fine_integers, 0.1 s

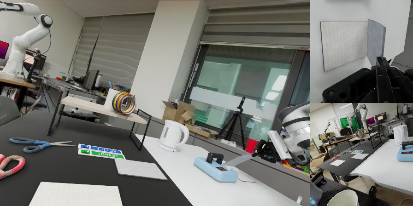R 519 -556 152, 75 -1 -66, 66 -3 75, 3. Camera 50 397 264, 88 -47 0, -44 -84 30
51945,-55623,15223,17528,16845,7755,251

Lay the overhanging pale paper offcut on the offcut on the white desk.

51692,-56456,11334,17859,16744,7360,40
